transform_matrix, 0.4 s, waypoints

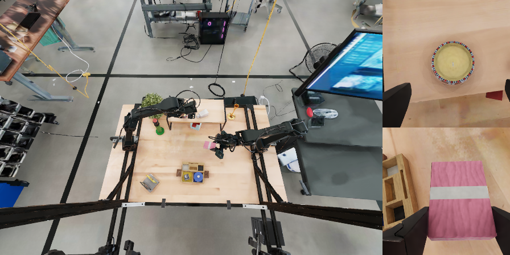R -22 -124 143, 6 66 -75, 93 -32 -20, 50. L 161 79 249, 49 -7 -87, -13 -99 1, 79. Camera -302 11 1037, 42 1 -91, 1 -100 0
right matrix: 0.372 0.926 0.061 -0.022 0.681 -0.318 0.660 -0.124 0.630 -0.204 -0.749 0.143; gripper: 0.050
left matrix: 0.859 -0.132 0.494 0.161 -0.110 -0.991 -0.073 0.079 0.499 0.009 -0.866 0.249; gripper: 0.079

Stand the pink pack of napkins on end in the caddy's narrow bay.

right matrix: 0.691 0.700 -0.181 -0.067 0.687 -0.557 0.467 -0.075 0.226 -0.447 -0.865 0.141; gripper: 0.038
left matrix: 0.859 -0.133 0.494 0.162 -0.111 -0.991 -0.074 0.079 0.499 0.009 -0.867 0.249; gripper: 0.080
